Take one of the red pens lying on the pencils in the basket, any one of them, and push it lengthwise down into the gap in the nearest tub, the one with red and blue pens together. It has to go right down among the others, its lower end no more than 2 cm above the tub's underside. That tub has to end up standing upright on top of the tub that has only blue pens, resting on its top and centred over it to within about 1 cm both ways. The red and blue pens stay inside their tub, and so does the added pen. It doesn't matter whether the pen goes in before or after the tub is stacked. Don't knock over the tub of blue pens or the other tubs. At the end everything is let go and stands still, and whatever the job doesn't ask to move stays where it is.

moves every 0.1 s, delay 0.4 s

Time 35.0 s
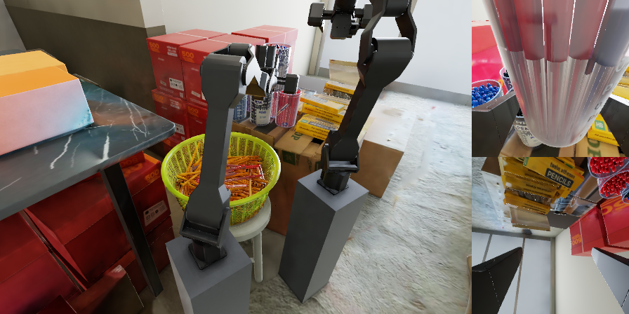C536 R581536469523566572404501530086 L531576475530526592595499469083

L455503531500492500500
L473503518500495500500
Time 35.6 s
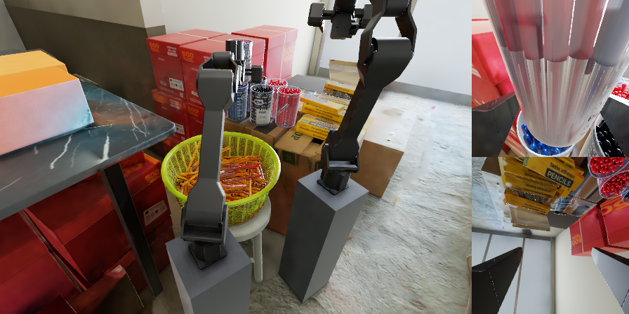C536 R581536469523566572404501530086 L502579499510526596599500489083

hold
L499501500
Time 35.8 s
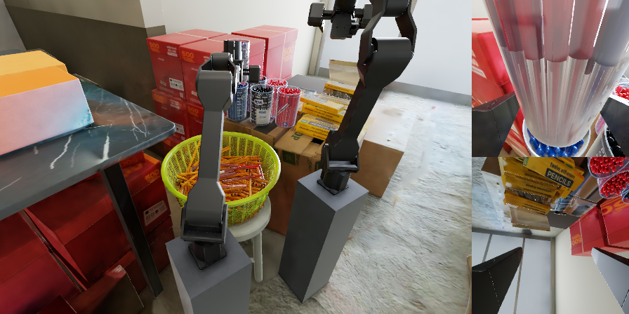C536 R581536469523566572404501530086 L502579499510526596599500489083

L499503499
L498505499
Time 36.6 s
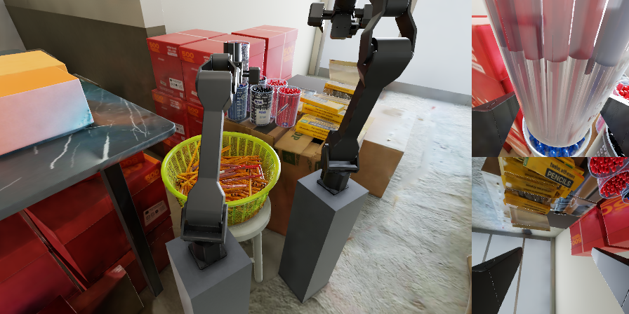C536 R581536469523566572404501530086 L501581499510526596599500489083

L500503500
L500505500
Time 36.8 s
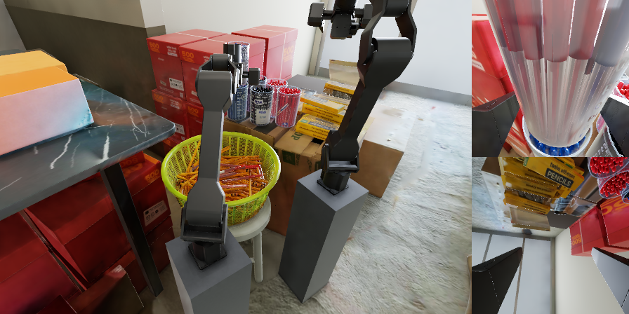C536 R581536469523566572404501530086 L501581499510526596599499489083

L500504500
L500505500
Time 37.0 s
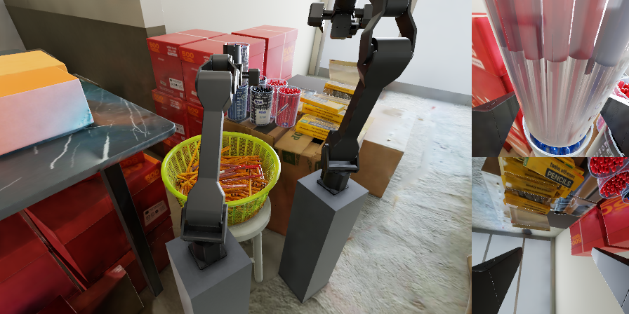C536 R581536469523566572404501530086 L501582499510526596599499489083

L500505500
L500506500
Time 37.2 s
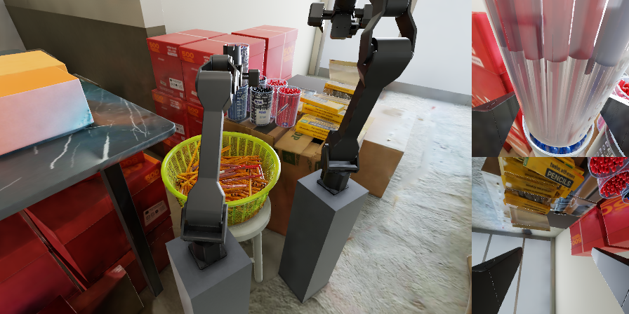C536 R581536469523566572404501530086 L501583499510526596599499489083

L500505500
L501506500
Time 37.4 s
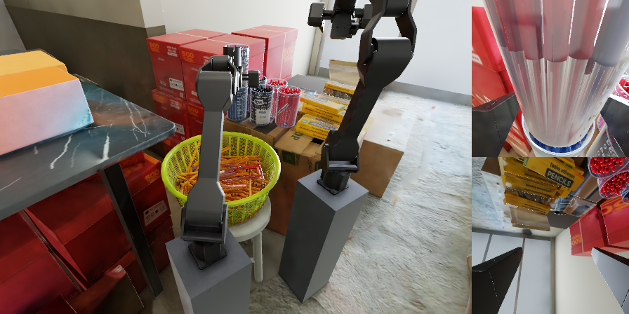C536 R581536469523566572404501530086 L501584499510526596599499489083

L500507500
L500505499
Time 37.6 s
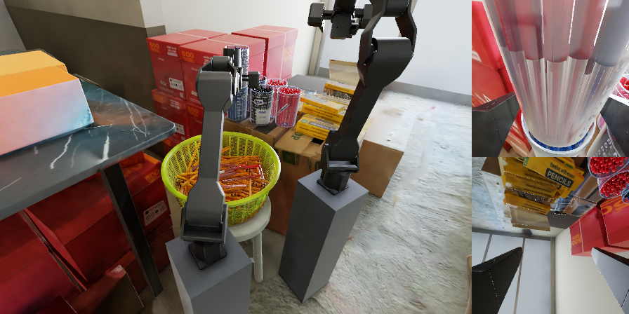C536 R581536469523566572404501530086 L501584499510526596599499489083

L500503500
L500505500
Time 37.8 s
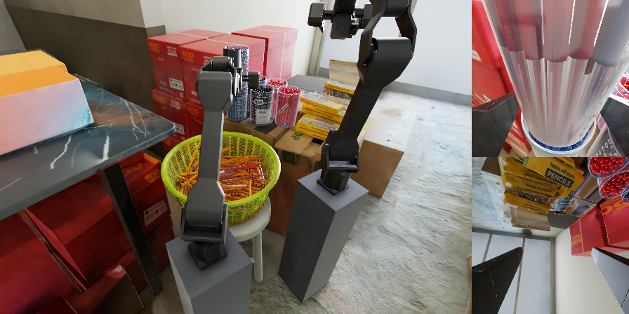C536 R581536469523566572404501530086 L501584499510525596599499489083

L501504500
L500504499
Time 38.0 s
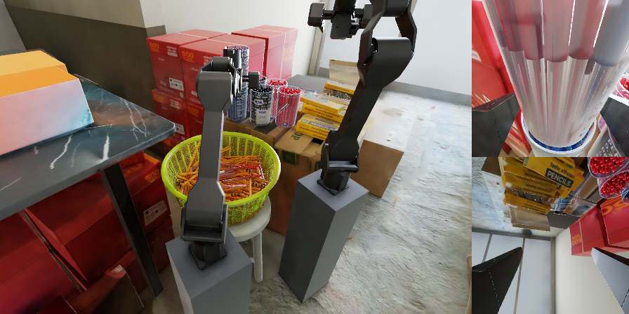C536 R581536469523566572404501530086 L501584499510524596599499489083

L500503500
L500504500
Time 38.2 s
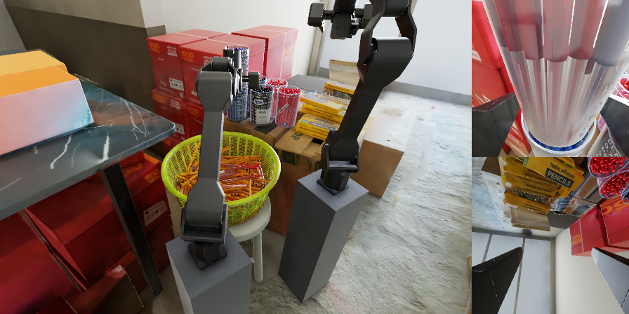C536 R581536469523566572404501530086 L501584499510525596599499489083

L500503500
hold
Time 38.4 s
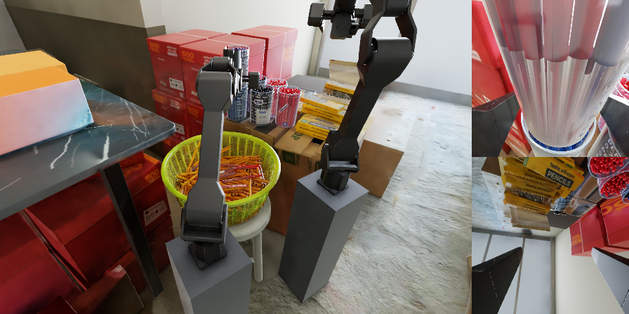C536 R581536469523566572404501530086 L501584499510524596599499489083

hold
hold
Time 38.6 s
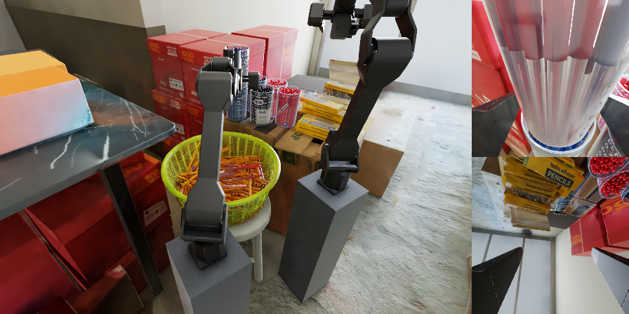C536 R581536469523566572404501530086 L501584499511525596599499489083

L500500500
L500500500
hold
hold
L501499500500500500514
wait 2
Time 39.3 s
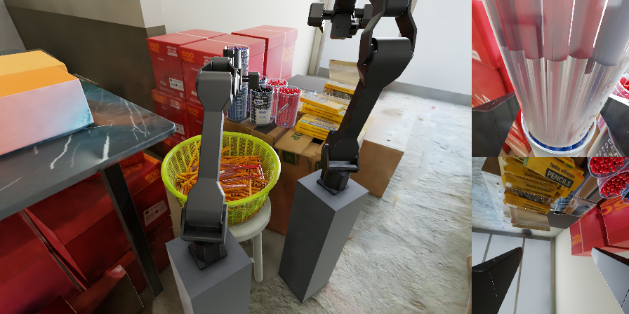C536 R581536469523566572404501530086 L501584499511525596599499489083

L500498499
L501497493
L499498487
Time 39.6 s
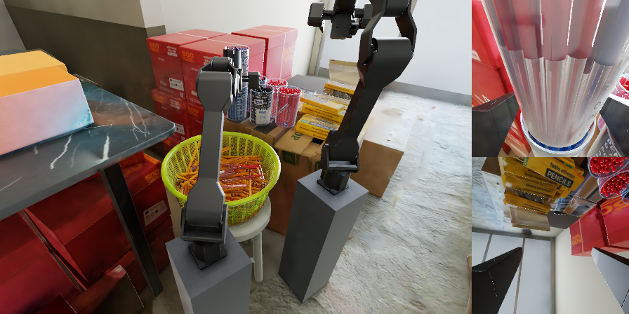C536 R581536469523566572404501530086 L501585499511525596599499489085

L497497485
L499497487
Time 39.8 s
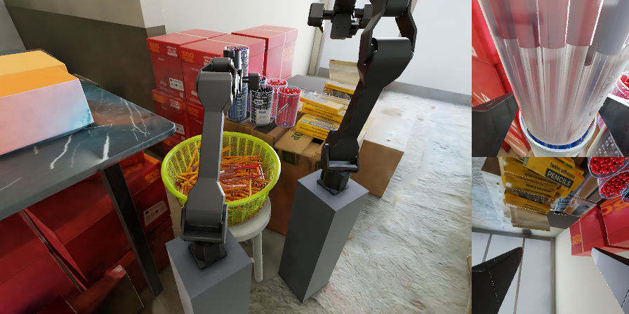C536 R581536469523566572404501530086 L501586498511526596599499489085

L498489484
L497479479
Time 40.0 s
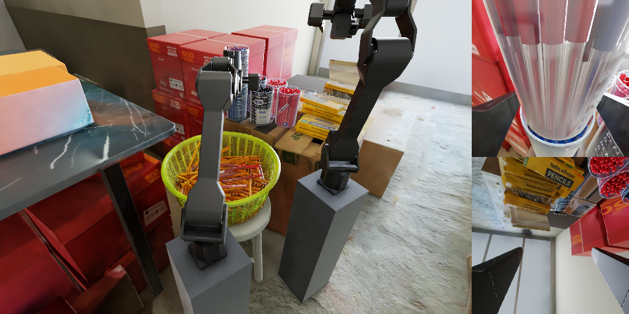C536 R581536469523566572404501530086 L501585496511526596599499489085

L496468471
L496463466
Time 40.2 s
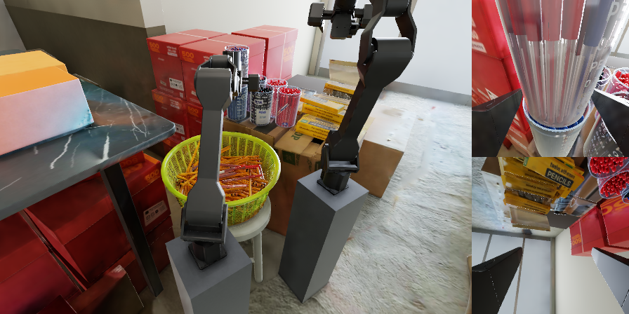C536 R581536469523566572404501530086 L501585493511526596599499489085

L496463464
L496464465
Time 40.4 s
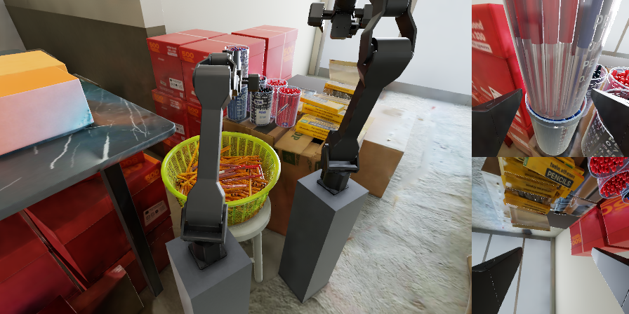C536 R581536469523566572404501530086 L501581489511526596599499489085

L498478479
L499492493
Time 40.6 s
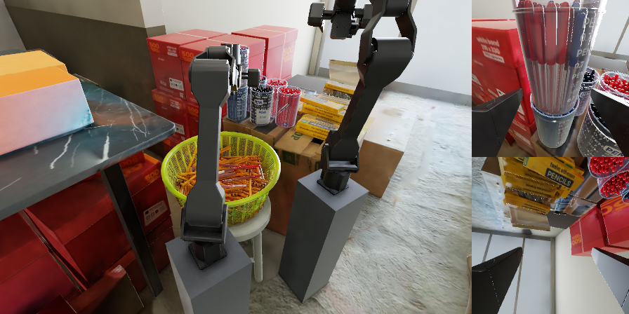C536 R581536469523566572404501530086 L500574483511525596599499489085

hold
hold
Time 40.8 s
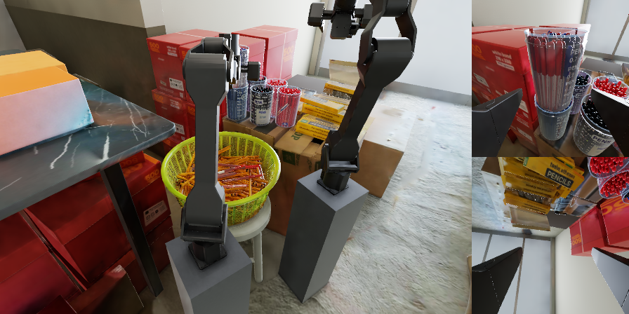C536 R581536469523566572404501530086 L499566476511525596599499489085

hold
hold
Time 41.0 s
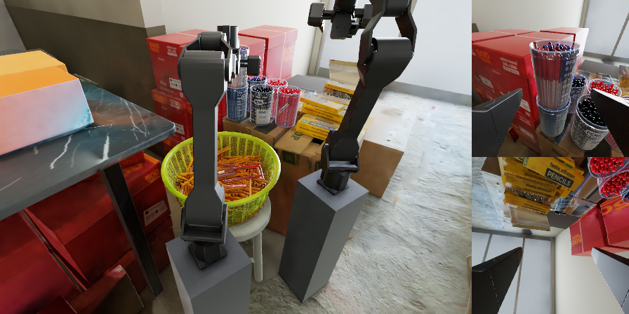C536 R581536469523566572404501530086 L499564474511525596599499489085

hold
hold
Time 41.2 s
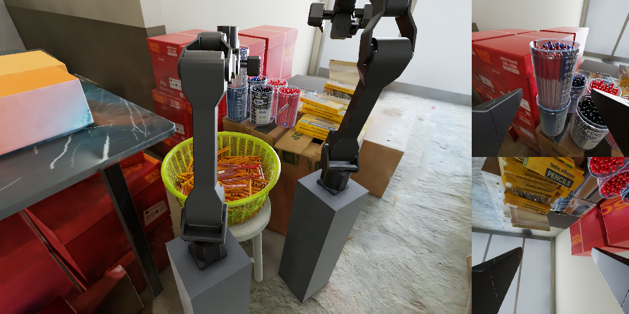C536 R581536469523566572404501530086 L499564474511525596599499489085

hold
hold
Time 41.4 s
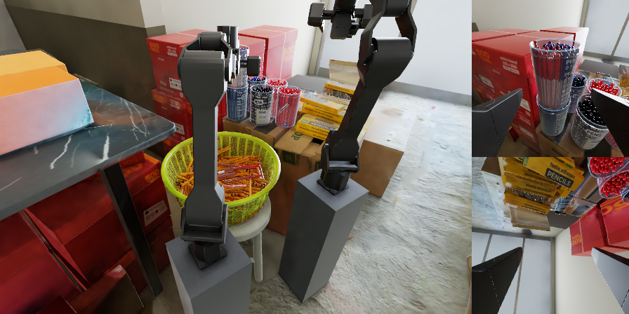C536 R581536469523566572404501530086 L499564474511525596599499489085

hold
hold
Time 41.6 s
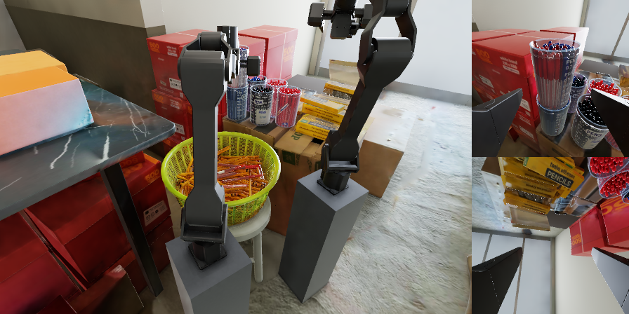C536 R581536469523566572404501530086 L499564474511525596599499489085

hold
hold
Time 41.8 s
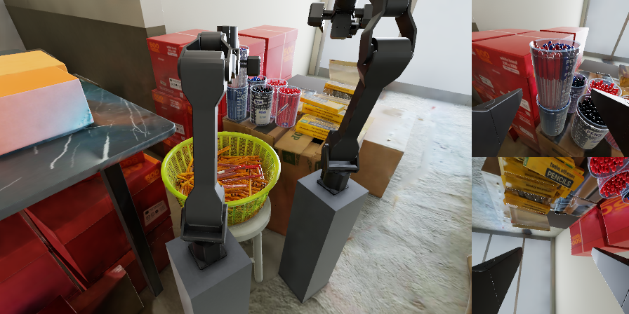C536 R581536469523566572404501530086 L499564474511525596599499489085

hold
hold
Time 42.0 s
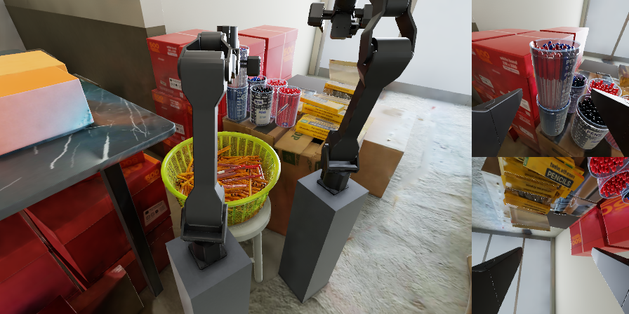C536 R581536469523566572404501530086 L499564474511525596599499489085

hold
hold
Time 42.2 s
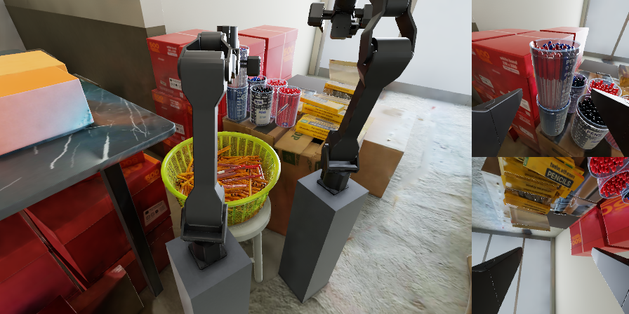C536 R581536469523566572404501530086 L499564474511525596599499489085

done
